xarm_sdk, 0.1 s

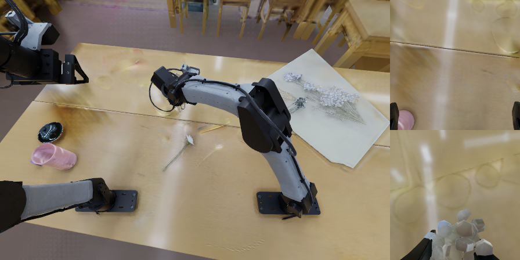R 429 28 88, 71 -22 -67, -31 -95 -2, 27. L 276 349 312, 45 -2 -89, -1 -100 2, 98. Camera -32 2 617, 46 1 -89, 1 -100 -1
right.set_servo_cartesian([429.0, 28.2, 88.1, -178.3, -48.2, -19.1])
right.set_gripper_position(231)
left.set_servo_cartesian([276.1, 349.2, 311.8, 178.5, -26.8, 0.4])
left.set_gripper_position(850)

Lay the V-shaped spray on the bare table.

right.set_servo_cartesian([423.6, 31.8, 69.5, -182.0, -49.9, -18.2])
right.set_gripper_position(0)
left.set_servo_cartesian([276.1, 349.1, 311.9, 178.4, -26.8, 0.4])
